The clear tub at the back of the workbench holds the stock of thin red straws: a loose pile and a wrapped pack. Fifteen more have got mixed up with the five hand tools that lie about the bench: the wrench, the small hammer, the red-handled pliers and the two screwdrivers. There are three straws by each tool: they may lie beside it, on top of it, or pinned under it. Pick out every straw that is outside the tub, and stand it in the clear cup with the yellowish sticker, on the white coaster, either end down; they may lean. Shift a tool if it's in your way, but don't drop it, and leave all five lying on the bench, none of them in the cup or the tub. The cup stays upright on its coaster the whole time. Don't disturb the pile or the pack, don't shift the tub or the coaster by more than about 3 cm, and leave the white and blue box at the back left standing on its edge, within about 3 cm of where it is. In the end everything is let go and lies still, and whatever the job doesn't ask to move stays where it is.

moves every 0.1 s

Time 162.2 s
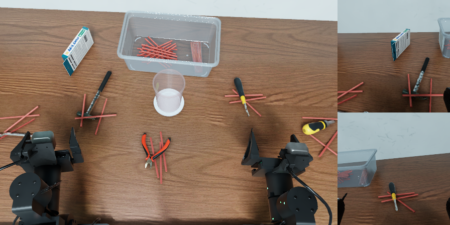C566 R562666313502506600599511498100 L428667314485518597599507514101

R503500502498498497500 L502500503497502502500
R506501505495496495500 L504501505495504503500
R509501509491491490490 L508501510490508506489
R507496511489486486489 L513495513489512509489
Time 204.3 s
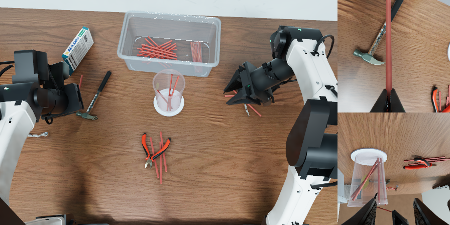C566 R541679343435576490508493401039 L440674337521590539593470520003

R568502497512491480505 L533475510485478473497
R568501496511491480506 L533473511484477474497
R569501496511491479500 L533470513484477474497
R569501496511491479506 L534469514484476476497
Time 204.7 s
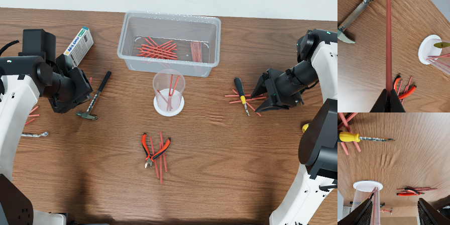C566 R562683340450586490512496401047 L450668338534590526578457546003

R570501496510492478505 L535470513483476477497
R571496498512492477500 L536471512482476478497
R572490499513492476500 L536472511480476479497
R573485499513492475500 L536473511479477480497
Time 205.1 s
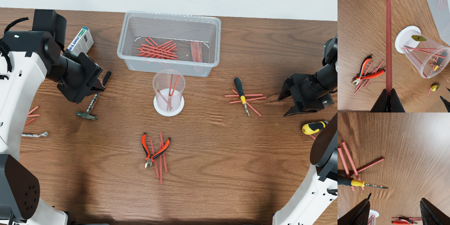C566 R583686340469595496515501401050 L460660341546588516557458570003

R573483498513493475500 L537474511478477480497
R570485498511493475500 L539471512478477481497
R567488495509494476500 L541468513478477481497
R556492492505494480500 L544466514477478482497
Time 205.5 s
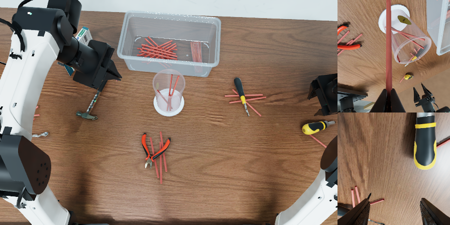C566 R604687340490599506520508402050 L471653345557582507534468588003

R548495490503495483500 L546466513476479482497
R537495492502496486500 L549470513476481483497
R529494493502496488500 L551473511476482484497
R519491494501497491500 L553478510479486486497
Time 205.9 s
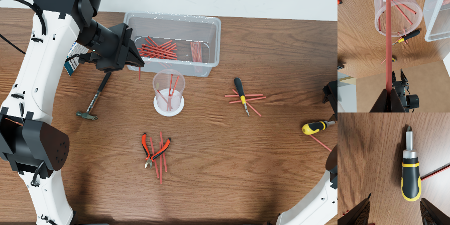C566 R614689339501600507523507403050 L486645350567575500516485598003

R512489495501497494500 L554482510481489487497
R504504489496498498500 L544494507485493490497
R498521482491498502500 L535504504487495493497
R499519484492499502500 L520504501491497496497
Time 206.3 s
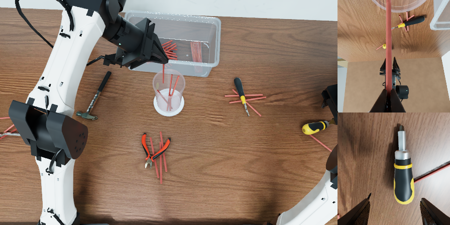C566 R613692336500600503524503403050 L499646351572570494510499599003

R502512490495499500500 L511499501495498497497
R504504494 L506495501497498497497
R505500496 L504493500498498497497
R506499497 L504494500499499497497
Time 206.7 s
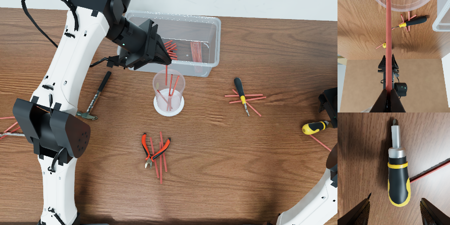C566 R613695335499600500524500403050 L500646351572569493509502600003

R506499497 L504494500
R505499497 L503495500
R504499498 L503496500
R502499499 L502498500
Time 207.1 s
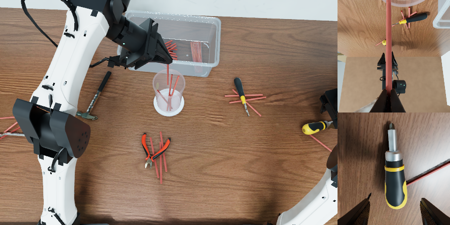C566 R614695334500600499525499403050 L501645351573567493508502600003

hold
hold
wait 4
R501508502500498501500 L499505499501500500497
R503516504500497501500 L499509497503500500497
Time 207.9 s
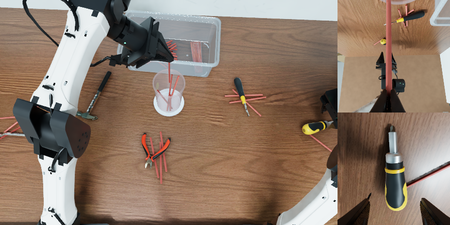C566 R615695335501600500526500403050 L502646353574567494508500600003

R502526503500496501500 L498527493
R499535500498495502500 L497535490
R496533496497496503500 L496540490
R495527495497498503500 L496544490
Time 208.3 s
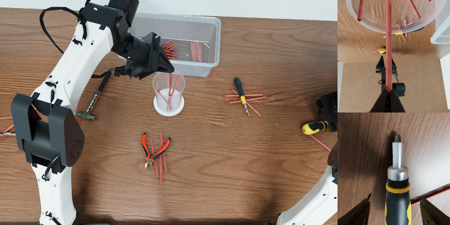C566 R615703335502600501529500404050 L502661353575566495508498600003

R496519495 L496539490
R496516496 L496531490
R496512497 L496524492498500501497
R496509498 L496523493497500501497
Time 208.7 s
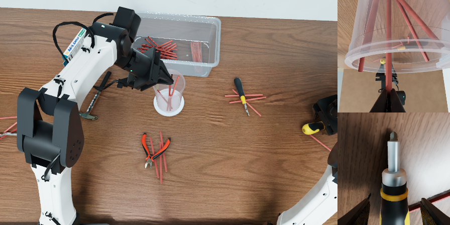C566 R615706334501600500530500404050 L502673352574567494508500600003

R497507499 L497516493
R497507499 L497512494
R497507499 L496509495
R497506499 L496508494
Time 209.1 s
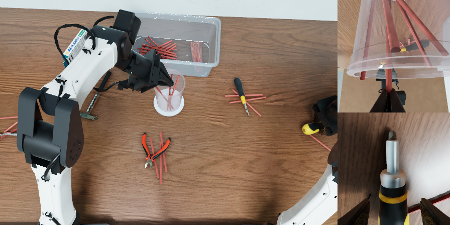C566 R615708334501600499530499405050 L502674352575566494508500600003

R498503500 L496508494
R498501501 L496508495
L497505496
L497502498
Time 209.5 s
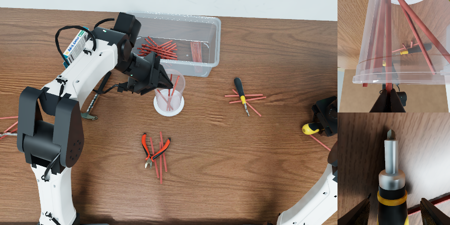C566 R614708334500600499530499405050 L502676351574567492508503600003

L497501499
L498499500
hold
R500500501500500500467 L499499500501500501517
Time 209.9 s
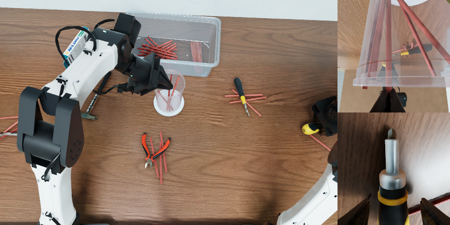C566 R614708334500600499530499405042 L502676351574567492508503600005

R500500500500500500467 L499499500501500501517
R500500500500500500484 L500481504504500499512
R500499500500500499490 L502462508508500498500
R504489507503500498490 L498455507509500498500
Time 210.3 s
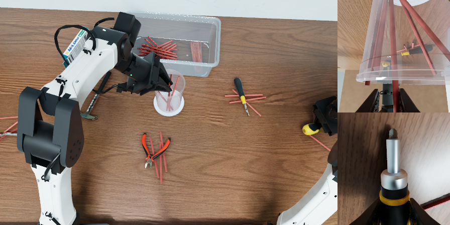C566 R614708334500600499530499405028 L501674351573567492508503600019

R508478513505500497490 L493452506510500498500
R514474519505500497490 L482462500508500499500
R520470525505500497490 L471473500507500500500
R524481528504500497490 L463485499505499503500
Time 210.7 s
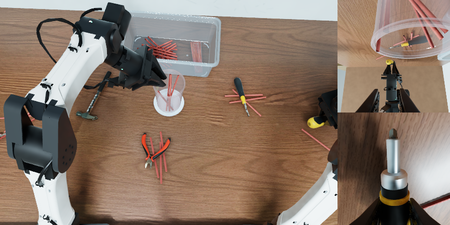C566 R618703339501600502530501405028 L495666349573568494507501600019

R525492527503500498490 L461493497505500504500
R521503520 L458501493504501507500
R516507513501500499490 L454507489502501509500
R509506507500500500490 L448512487501501512505
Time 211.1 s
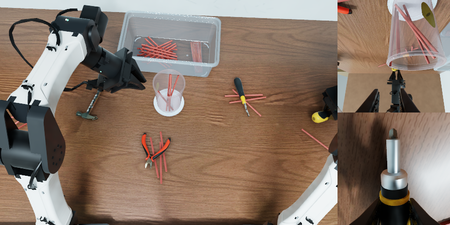C566 R622707343500600501530500405028 L482668347568573494506503600020

R506505504 L444514486501501513505
R504501502501500500490 L441513486503501514500
R502499499500500500490 L440510487504501515500
R502499499 L440509487504502516500
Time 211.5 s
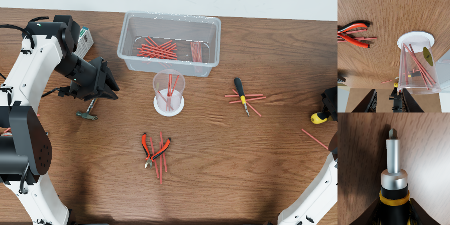C566 R622708343500600500530500405028 L463672343558581494503505600024

R503499499 L440509486504502516500
R503499499500500500523 L440511486503502516500
R502499499500500500523 L439512485502502516500
R502499499500500500514 L439513485502502516506
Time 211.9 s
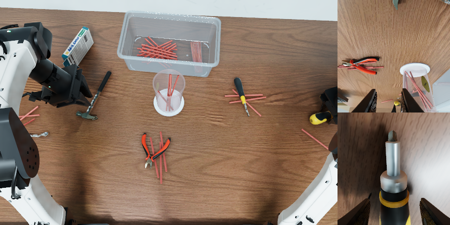C566 R622708343500600500530500405050 L444677339546589496502504600025

R502499499 L439513484502502517506
R506478506503501498500 L439514485502502517500
R510458513507500495500 L439514486502502517500
R509452514507496495500 L437509489504502518500
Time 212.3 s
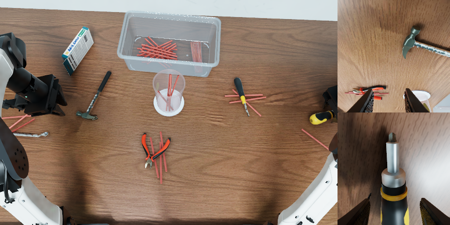C566 R623705344500600500530500405050 L426682335533594497500503600029

R504453509506492495500 L436504491505502519500
R500461504502483496494 L435499492507502520500
R498465503501475496494 L434498492507501521500
R498471503500469496494 L438501491505501520500
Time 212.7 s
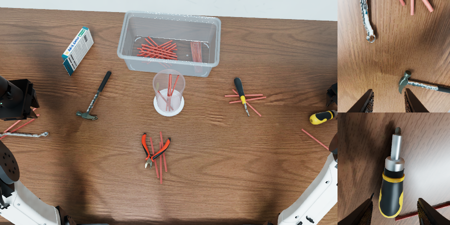C566 R623699342498600497544498410044 L406684334516599506498494600029

R496478499498466496500 L442503490502501519500
R493484497496464497495 L452507489500501515500
R491488496494462497500 L459509490499501513500
R490491495494462498495 L469510491498501510500
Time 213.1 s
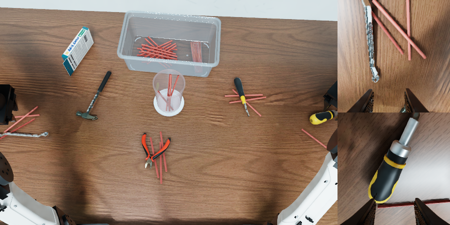C566 R619698340498600490572495431038 L391686333502599510499490600029

R490494494493462499500 L476509492498501508500
R491493493493462499495 L484507494498501505500
R491493492493462499500 L489505496498501504500
R491493491493462499495 L492503498498500503500
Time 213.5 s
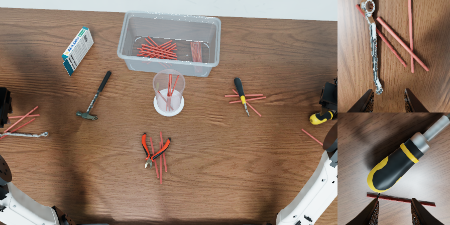C566 R616698338500599483592493461031 L388687331498600510500490600029

R490491491493462499500 L494503498
R491488492494462498494 L494503498
R491484493495462498500 L495503498
R492478495497462497500 L495503499
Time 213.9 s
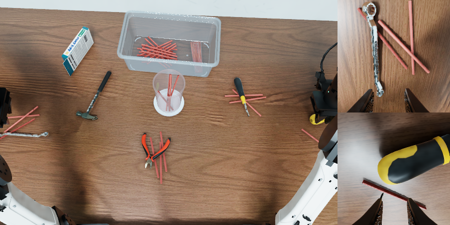C566 R612701335504597475600495497025 L387687331496600509500491600029

R494472497499462496500 L497503499
R494470498500462496500 L498503499
R494471498500462496500 L499503500
R494475497499462496500 L499503500
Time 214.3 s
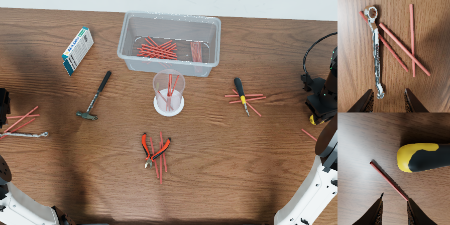C566 R610696334513596476594496533025 L386688331495600508500492600029

R493478496498462496500 L500502500
R494482496497465497500
R494484496497469497500
R496495496495475498500 L506515493496501496500
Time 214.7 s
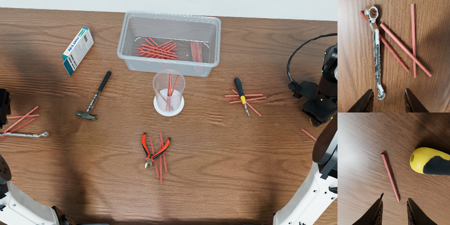C566 R607696332519596478579498561025 L386689331496600508500492600029

R496505495493480499500 L512531485491501493500
R497503497495487499500 L511529486491500493500
R498500498497492499500 L507517492495500495500
R498499499499495498500 L502502499
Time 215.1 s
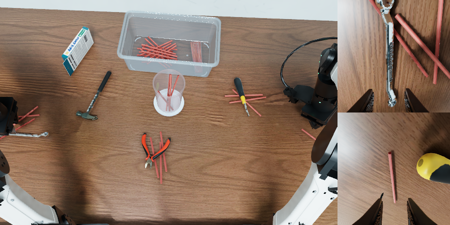C566 R607697331521595476571502570025 L389696327501600499500501600029

R498499499499497498500 L502498500
R498498499499497498500 L502498500
R498497500500498498500 L502498500
R499498500 L502498500
